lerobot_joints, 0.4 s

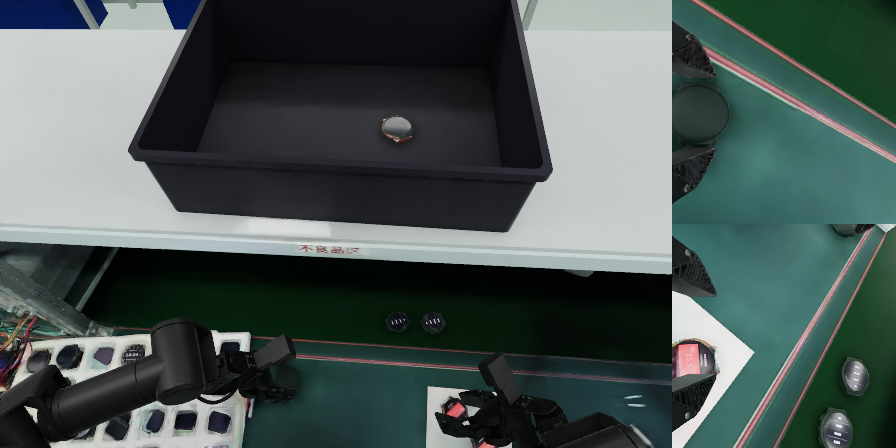R joints 34 -61 -17 -122 -45 51 34, 311 -312 60, 24 52 -82, 62 -74 -28, 70. L joints -41 41 -66 -117 52 69 4, 353 49 13, 19 -38 -91, -90 -45 0, 65. Camera 144 -139 1017, 53 9 -84, 8 -99 -6
{"right_j1.pos": 34.0, "right_j2.pos": -60.7, "right_j3.pos": -16.6, "right_j4.pos": -121.9, "right_j5.pos": -44.8, "right_j6.pos": 50.8, "right_j7.pos": 34.1, "right_grip.pos": 65, "left_j1.pos": -40.5, "left_j2.pos": 41.1, "left_j3.pos": -65.8, "left_j4.pos": -116.8, "left_j5.pos": 51.9, "left_j6.pos": 69.3, "left_j7.pos": 3.6, "left_grip.pos": 60}

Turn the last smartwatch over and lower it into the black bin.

{"right_j1.pos": 28.5, "right_j2.pos": -58.5, "right_j3.pos": -19.9, "right_j4.pos": -112.1, "right_j5.pos": -60.2, "right_j6.pos": 55.9, "right_j7.pos": 46.8, "right_grip.pos": 66, "left_j1.pos": -40.5, "left_j2.pos": 43.0, "left_j3.pos": -65.6, "left_j4.pos": -118.5, "left_j5.pos": 51.9, "left_j6.pos": 67.3, "left_j7.pos": 2.4, "left_grip.pos": 14}
